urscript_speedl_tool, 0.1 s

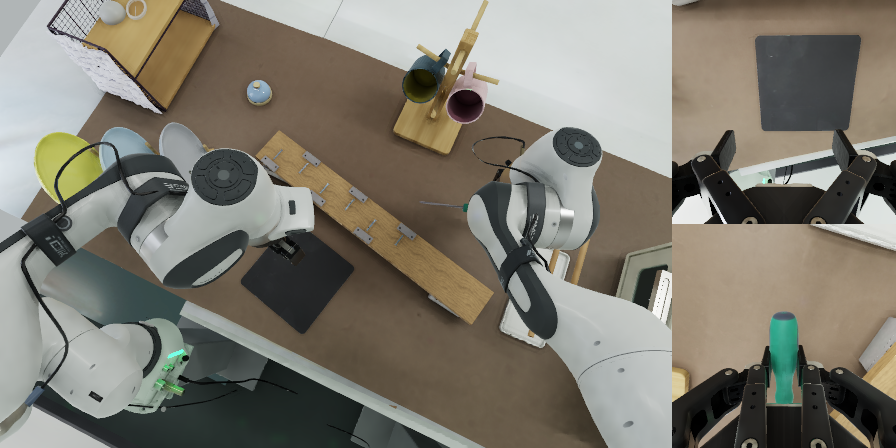R 346 873 256, 1 100 0, -16 0 -99, 26. L -119 754 162, 0 100 1, 77 0 -63, 88. Camera 979, 0 97 25, 100 0 0

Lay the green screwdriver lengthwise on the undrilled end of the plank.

speedl(in_tool([-0.015, 0.139, -0.039, -0.03, 0.01, 0.36]), a=5) # right
rq_move(254) # right
speedl(in_tool([-0.001, 0.003, 0.004, 0.00, 0.00, 0.00]), a=5) # left
rq_move(0) # left
